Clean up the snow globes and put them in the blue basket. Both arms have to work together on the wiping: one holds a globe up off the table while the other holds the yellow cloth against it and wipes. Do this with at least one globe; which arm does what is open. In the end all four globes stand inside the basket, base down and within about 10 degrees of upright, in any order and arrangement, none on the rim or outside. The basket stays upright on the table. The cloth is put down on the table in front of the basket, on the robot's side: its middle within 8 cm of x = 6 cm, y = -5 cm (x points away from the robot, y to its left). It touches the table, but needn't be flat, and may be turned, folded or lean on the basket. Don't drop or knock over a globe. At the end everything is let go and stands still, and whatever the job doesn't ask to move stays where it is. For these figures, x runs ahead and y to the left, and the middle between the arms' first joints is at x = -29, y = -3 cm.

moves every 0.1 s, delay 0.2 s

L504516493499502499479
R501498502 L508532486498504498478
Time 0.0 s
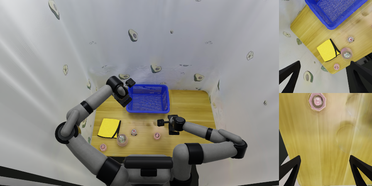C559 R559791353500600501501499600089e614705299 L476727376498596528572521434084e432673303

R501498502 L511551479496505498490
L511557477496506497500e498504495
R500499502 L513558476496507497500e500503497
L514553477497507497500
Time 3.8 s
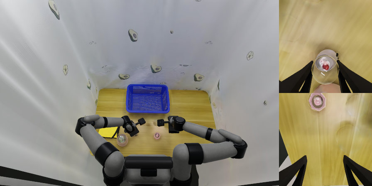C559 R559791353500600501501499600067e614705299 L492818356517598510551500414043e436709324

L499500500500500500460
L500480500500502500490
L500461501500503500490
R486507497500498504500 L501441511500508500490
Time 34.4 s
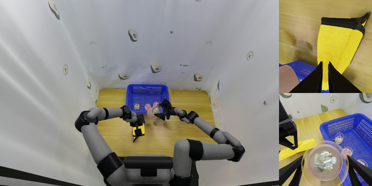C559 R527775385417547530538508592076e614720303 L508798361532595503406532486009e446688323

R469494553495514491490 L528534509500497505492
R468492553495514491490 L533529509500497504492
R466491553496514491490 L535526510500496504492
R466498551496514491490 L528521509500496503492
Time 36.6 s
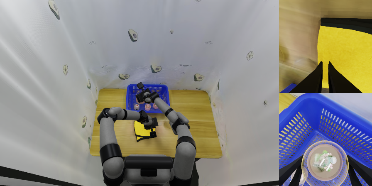C559 R503806429462576552581501558076e563741337 L527820365520598503404520480009e463708336

R501503499
R501502499
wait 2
R501501500500500500515 L500500500500500500537
R500500500500500500515 L500500500500500500537
R500500500500500500514 L500500500500500500529
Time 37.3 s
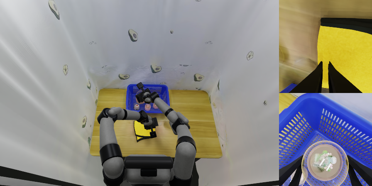C559 R503806429462576552581501558076e563741337 L527820365520598503404520480016e463708336

L500500500500500500508
hold
hold
hold
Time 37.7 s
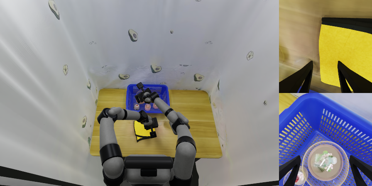C559 R503806429462576552581501558089e563741337 L527820365520598503404520480044e463707336

R502484498 L499484500
R504469496 L497468500
R505453497 L495452502
R510449498 L493447503
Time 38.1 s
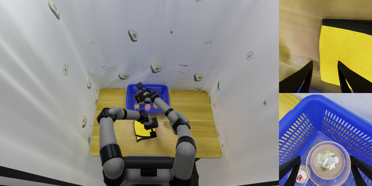C559 R501800427460576551580502559089e565739337 L527815365520598503404520480044e461703334

R510459499 L494457501
R509470500 L496469501
R506487499 L497486499
R506499499e502504499 L498496497
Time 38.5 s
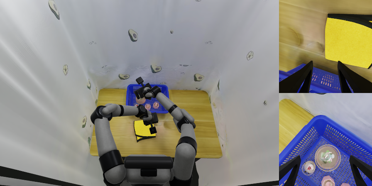C559 R502782426461576552580501560089e570735337 L525797366519598505404520479044e459691330

R505501500e500505499 L500500497
R503502500 L500500497
R502502499 L500500497
R502501500 L500500497
